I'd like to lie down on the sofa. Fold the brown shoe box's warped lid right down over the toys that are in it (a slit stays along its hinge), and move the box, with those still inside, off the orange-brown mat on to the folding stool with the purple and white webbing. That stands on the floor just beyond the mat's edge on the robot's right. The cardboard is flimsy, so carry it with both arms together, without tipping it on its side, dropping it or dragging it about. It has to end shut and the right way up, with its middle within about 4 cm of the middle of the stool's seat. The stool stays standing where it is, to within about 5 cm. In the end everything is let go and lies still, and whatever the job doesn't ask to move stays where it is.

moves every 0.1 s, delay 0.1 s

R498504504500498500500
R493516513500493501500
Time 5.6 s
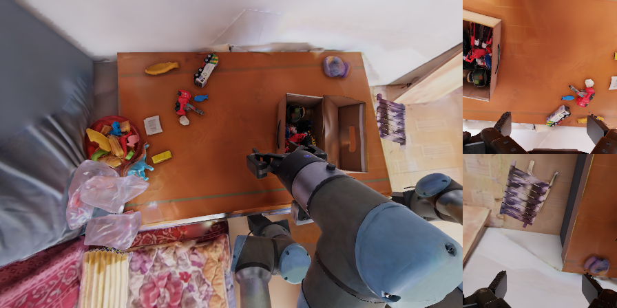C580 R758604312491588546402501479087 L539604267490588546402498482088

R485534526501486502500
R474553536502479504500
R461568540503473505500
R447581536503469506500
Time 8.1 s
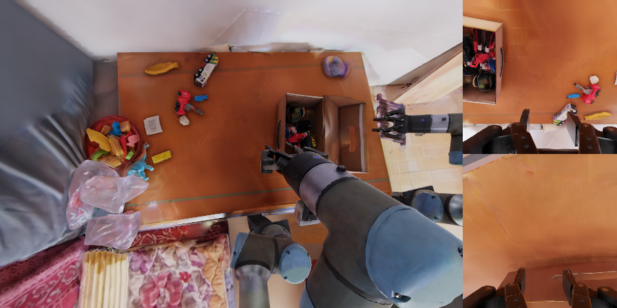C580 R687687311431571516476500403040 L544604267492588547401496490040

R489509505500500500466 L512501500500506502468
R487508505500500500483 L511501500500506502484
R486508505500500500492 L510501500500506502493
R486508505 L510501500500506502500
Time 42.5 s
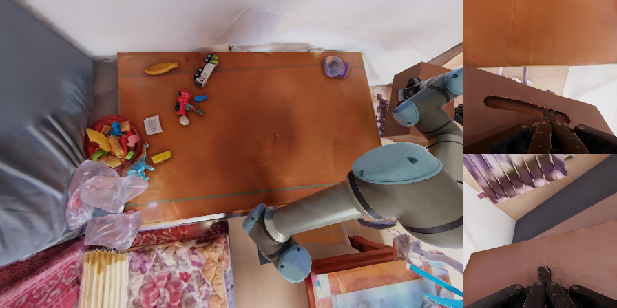C580 R761672326442571540443500418000 L712670339542586528480478596000

R511503502 L520504498
R512504503 L521505498
R512505503 L522506499499502499500
R512505503501501500500 L522505499
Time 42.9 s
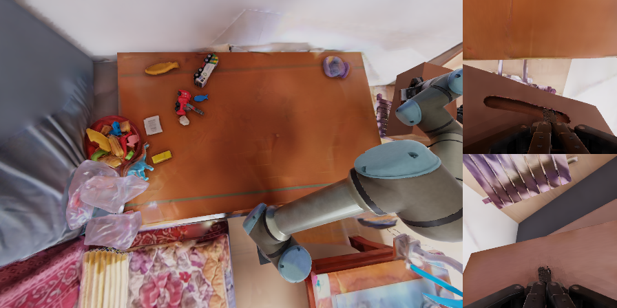C580 R766674327442571540443500418000 L718672340542586528481478596000

R512505503 L522505498
R513505503 L522505498
R511504503 L521505498500502500500
R511505502 L521505498
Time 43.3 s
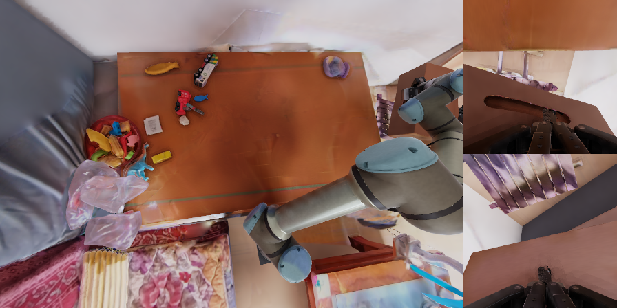C580 R771676328443571541442501419000 L722673342543586527482478596000

R510506502500501501500 L520506498
R512507503 L522507498500502499500
R512506503 L522507499
R512506503 L522507498
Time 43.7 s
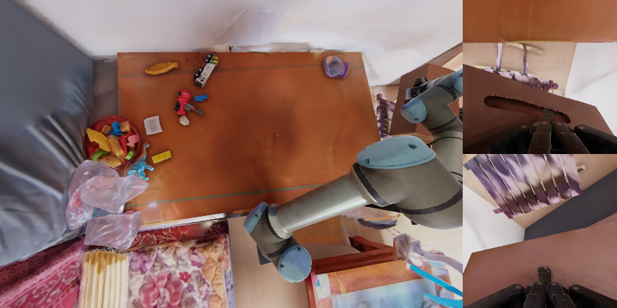C580 R776679329444571542441500419000 L728676343543586527483478596000

R512506502500501501500 L522507498499502499500
R510506502 L520506497
R510507503 L520507497
R509508503 L519508497
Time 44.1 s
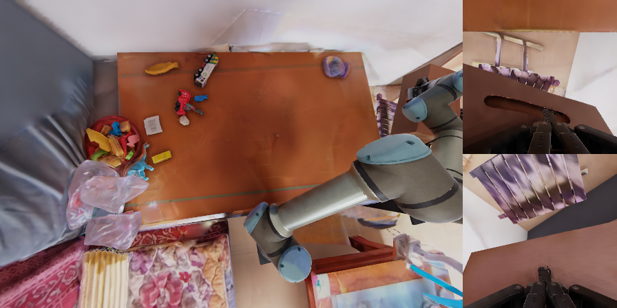C580 R781681329444571542440500420000 L733678344543586527484478596000

R510509503 L520510497500502499500
R510509502 L520509497
R510509503 L520510497
R510509503500501501500 L520509497
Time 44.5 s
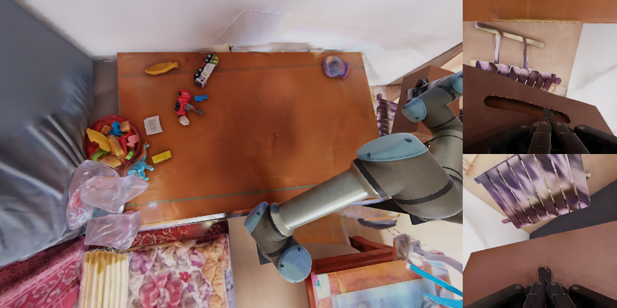C580 R786685330444571542440500420000 L737682345543586527484478596000

R509508502 L519509497500502500500
R508509502 L518510496
R507511502 L517511496
R507513502 L517513496
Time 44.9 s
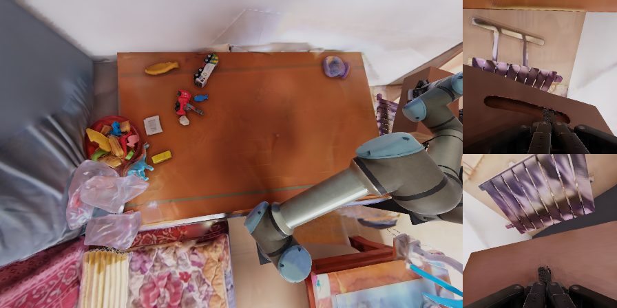C580 R789688331444571542440500420000 L741685346543586527485478596000

R507512502 L518512497
R507512502500501501500 L518512497499502499500
R507512502 L518512496
R506511502 L516511495
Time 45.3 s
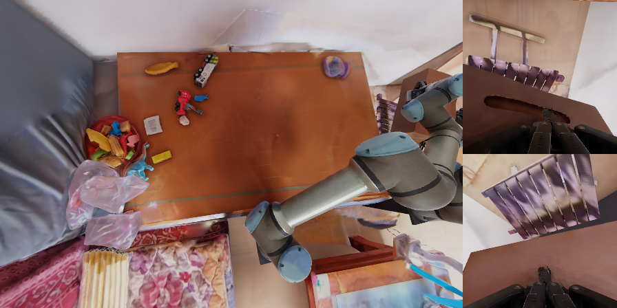C580 R793692331444571543439500421000 L745690347543586526485478596000

R505511502 L515511495
R504512502 L514513495
R504514501 L515514495
R504514501 L515514495
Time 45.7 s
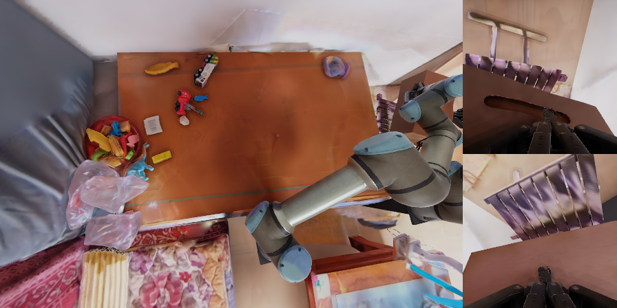C580 R795697332444571543439500421000 L747695348543586526486478597000

R504515501 L515514495
R504515502501501501500 L515514496
R502512502 L513511495500502499500
R502511502 L512510495
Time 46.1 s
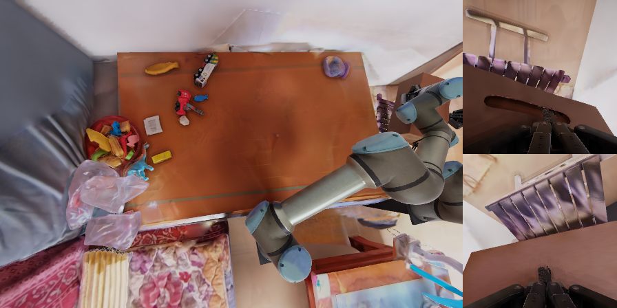C580 R798702332445571543438500421000 L750700348543586526486479597000

R500511501 L511511495
R501512501 L512513495
R500511501 L511512495
R500510501 L511510494
